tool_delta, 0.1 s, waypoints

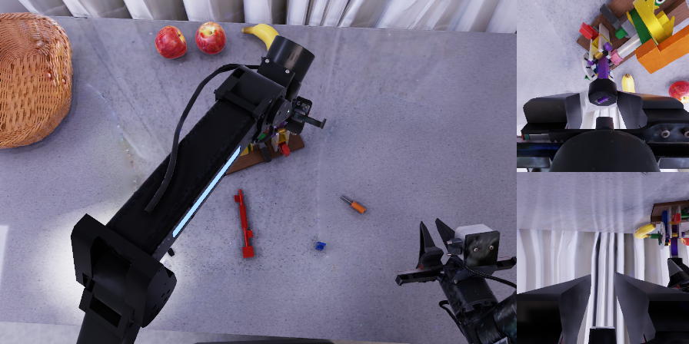R 279 576 109, -12 40 91, -99 0 -13, 24. L 43 597 340, 19 87 45, -91 -1 41, 36. Camera 766, 0 94 34, 100 0 0

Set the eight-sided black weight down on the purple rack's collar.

R500500500500501500499 L502500502500501501513
